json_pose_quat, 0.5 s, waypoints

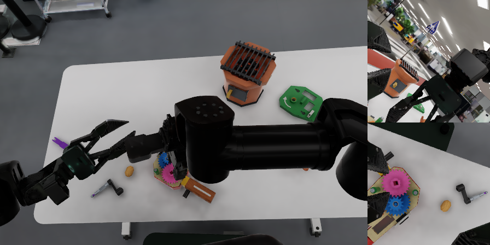R 360 96 120, -7 24 -97, 94 33 1, 32. L 426 198 239, 59 -81 1, -58 -43 -69, 28. Camera 155 -3 854, 42 9 -90, 3 -100 -9
{"right": {"position": [0.360, 0.096, 0.120], "rotation": [0.099, -0.572, -0.810, -0.079], "gripper": 0.032}, "left": {"position": [0.426, 0.198, 0.239], "rotation": [0.063, 0.462, -0.532, 0.706], "gripper": 0.028}}

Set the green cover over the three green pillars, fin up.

{"right": {"position": [0.391, 0.041, 0.145], "rotation": [0.073, -0.548, -0.831, -0.063], "gripper": 0.034}, "left": {"rotation": [0.064, 0.462, -0.532, 0.707], "gripper": 0.029}}
